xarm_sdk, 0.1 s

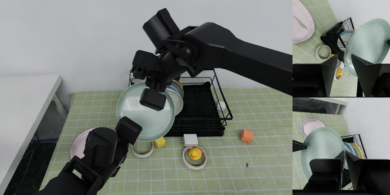R 416 36 295, 47 36 -80, 87 -34 36, 3. L 305 113 180, 79 -35 -50, 31 -49 82, 35. Camera 27 56 663, 67 -1 -74, -6 -100 -4
right.set_servo_cartesian([415.9, 35.6, 295.2, 156.0, -28.3, 80.4])
right.set_gripper_position(25)
left.set_servo_cartesian([304.7, 113.1, 180.0, 121.7, -16.1, 56.5])
left.set_gripper_position(350)

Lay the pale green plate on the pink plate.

right.set_servo_cartesian([415.9, 35.6, 295.4, 155.9, -28.3, 80.4])
right.set_gripper_position(0)
left.set_gripper_position(0)
